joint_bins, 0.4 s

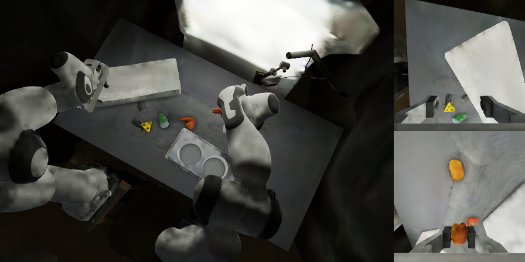R joints -10 27 18 -121 34 135 96, 539 -108 119, -15 51 -85, -95 -31 -2, 21. L joints 18 -4 4 -157 -23 147 -14, 357 369 152, 2 -23 -97, 98 17 -3, 61. Camera 212 -154 1340, 16 9 -98, 48 -88 0

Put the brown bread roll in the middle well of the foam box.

132 91 127 98 105 126 122 55 114 135 107 123 152 146 113 202
